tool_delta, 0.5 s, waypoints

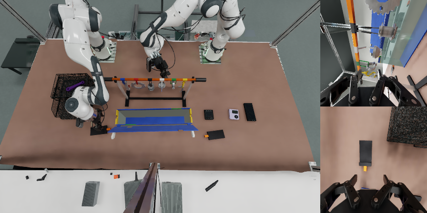R -419 945 187, 3 100 -6, -14 6 99, 88. L 59 791 477, 44 -12 -89, -6 98 -17, 58. Camera 1050, 0 95 31, 100 0 0

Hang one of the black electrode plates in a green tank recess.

R509465551493502502501 L500500500500500500501
